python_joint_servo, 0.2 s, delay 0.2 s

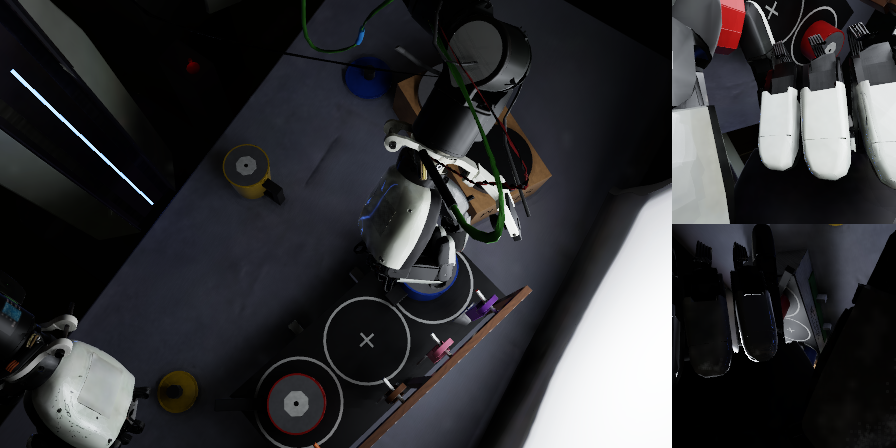R joints 11 -38 27 -38 -77 -52, 320 -282 201, -33 -6 -94, -93 -15 34, 90, tips 39 129 71, 43 9 79, 22 74 7, 36 73 -8, 46 74 -26. L joints -6 -79 102 136 -75 4, 558 111 212, 5 23 -97, -17 -96 -24, 14, tips 47 -89 64, 46 -47 67, 24 -71 8, 36 -69 -6, 50 -67 -21. Camera 542 -80 833, -16 23 -96, 82 58 0
right.servo_j([0.192, -0.655, 0.470, -0.670, -1.339, -0.905])
right.gripper.move(0.090)
right.move_thumb(0.039, 0.129, 0.071)
right.move_index(0.043, 0.009, 0.079)
right.move_middle(0.022, 0.074, 0.007)
right.move_ring(0.036, 0.073, -0.008)
right.move_little(0.046, 0.074, -0.026)
left.servo_j([-0.106, -1.382, 1.772, 2.380, -1.309, 0.075])
left.gripper.move(0.014)
left.move_thumb(0.047, -0.089, 0.064)
left.move_index(0.046, -0.047, 0.067)
left.move_middle(0.024, -0.071, 0.008)
left.move_ring(0.036, -0.069, -0.006)
left.move_little(0.050, -0.067, -0.021)

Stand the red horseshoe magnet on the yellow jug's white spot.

right.gripper.move(0.094)
right.move_thumb(0.040, 0.129, 0.072)
right.move_index(0.043, 0.010, 0.079)
left.servo_j([-0.102, -1.331, 1.685, 2.383, -1.305, 0.070])
left.gripper.move(0.000)
